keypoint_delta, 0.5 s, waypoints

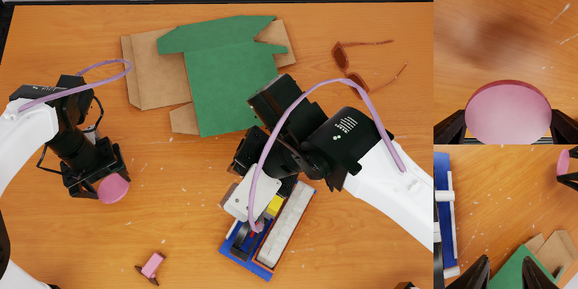R 26 657 232, -50 86 10, -75 -49 44, 28. L -223 788 254, 29 93 -23, 88 -16 45, 67. Camera 850, -2 92 40, 100 2 0

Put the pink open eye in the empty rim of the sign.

R427549510451476498454451490 L481492494499498521537488483
